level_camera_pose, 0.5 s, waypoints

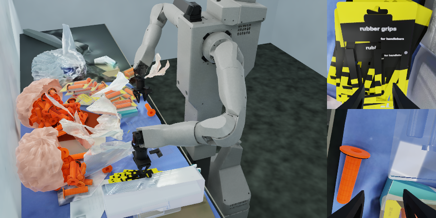R -146 1196 1849, 4 97 -22, -80 -10 -59, 48. L -108 1190 1197, -1 100 -1, 36 -1 -93, 35. Base. Head 0 66. Camera 1316, 0 56 83, 100 0 0
R463799712504597478420490441048 L473797549499600499536499407035 B500500500 E500500

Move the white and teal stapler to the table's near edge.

R454796697495598482433483427049 L473798549499600499536499407035 B500500502
